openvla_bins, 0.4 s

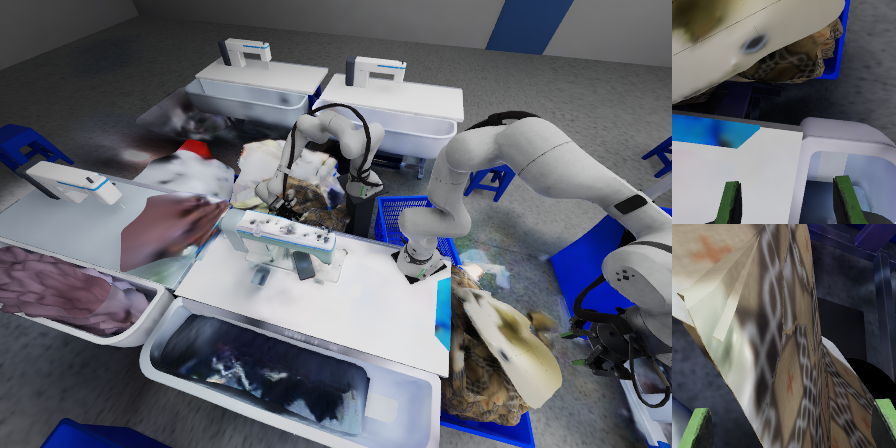R -242 6 1583, 68 68 27, -13 48 -87, 90. L 581 307 603, -1 59 80, -9 80 -59, 55. Camera 1078, 0 -60 -80

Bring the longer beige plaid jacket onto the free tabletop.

135 134 130 128 128 128 253 128 128 128 128 128 128 154
